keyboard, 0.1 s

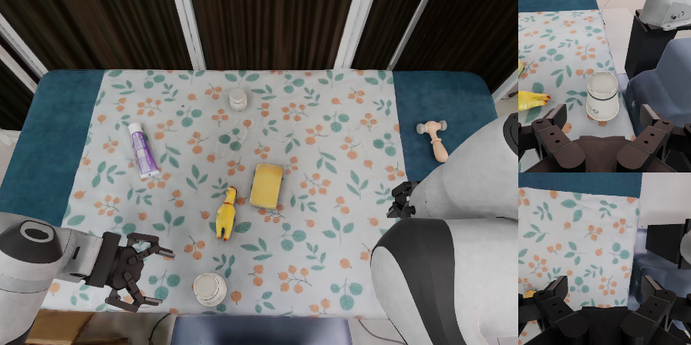R 223 562 124, 0 100 -2, 4 -2 -100, 85. L -205 736 89, 77 62 -14, -17 -1 -99, 85. Camera 867, -1 91 41, 100 1 0

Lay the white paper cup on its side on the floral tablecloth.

L> d2 f3 s1 l1
